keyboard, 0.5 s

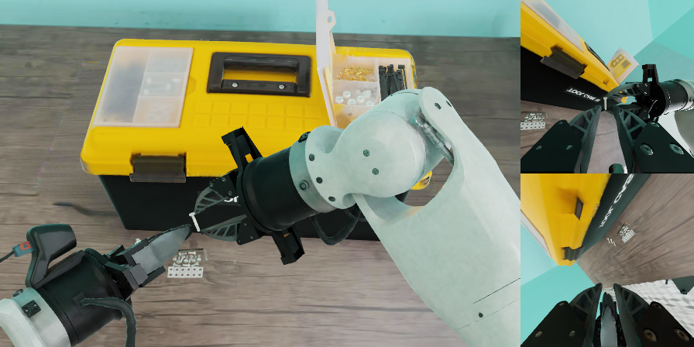R -64 583 415, -72 67 16, 43 62 -65, 21. L -90 586 392, 70 12 70, 52 -76 -39, 19. Camera 784, 0 77 64, 100 0 0

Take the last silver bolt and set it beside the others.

R> x11 L> d10 f1 w11
